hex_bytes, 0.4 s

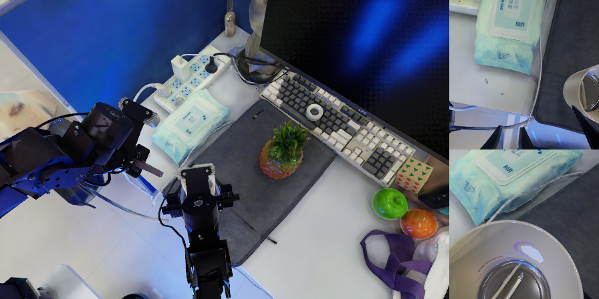R -57 675 187, -14 60 79, 98 0 17, 77. L -170 562 225, 23 87 43, 88 0 -48, 12. Camera 773, 1 92 38, 100 -1 0

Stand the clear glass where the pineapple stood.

8068028018077FE7FC3E4800800800800800800E12
